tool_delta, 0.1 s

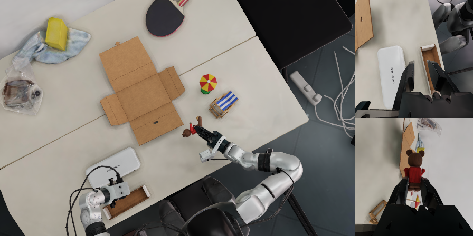R 73 1239 130, -80 23 55, -16 -97 18, 22. L -184 1246 -85, 55 82 15, 31 -3 -95, 26. Camera 1354, 0 99 14, 100 0 0

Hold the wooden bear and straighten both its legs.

R525500499481519484487 L542481521489526467511
